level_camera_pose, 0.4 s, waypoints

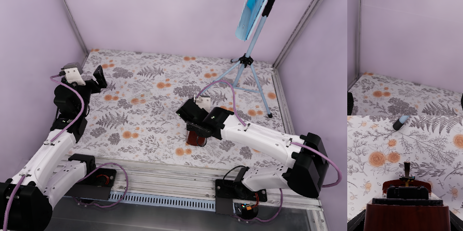R 119 680 406, 8 76 64, 100 -5 -6, 55. L -312 547 533, -3 -3 100, 98 -19 3, 93. Camera 840, 2 85 53, 100 -2 0
R530670351508576564600495494055 L422637383497497600598481503093

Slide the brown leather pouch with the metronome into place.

R512667351505575566600498495014
